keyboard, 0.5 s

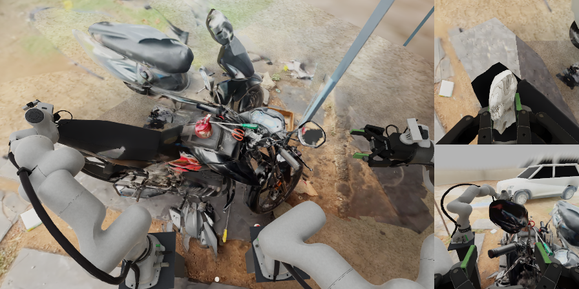R 458 662 403, -98 5 19, 19 0 98, 90. L -958 1064 776, -45 78 44, 70 0 72, 32. Camera 1981, 0 86 51, 100 0 0

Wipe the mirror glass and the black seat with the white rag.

L> x32
